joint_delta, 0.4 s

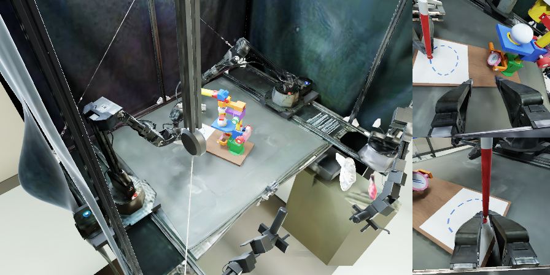R joints -44 50 -6 79 80 -133, 175 25 37, -72 65 -26, 67 74 -1, 7. L joints 12 -4 61 17 -32 -38, 44 88 101, 2 -88 -47, -87 -25 42, 38. Camera -682 661 1017, 54 -46 -71, -66 -75 0

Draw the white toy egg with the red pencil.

R523504489508485512493 L500500500500500500499
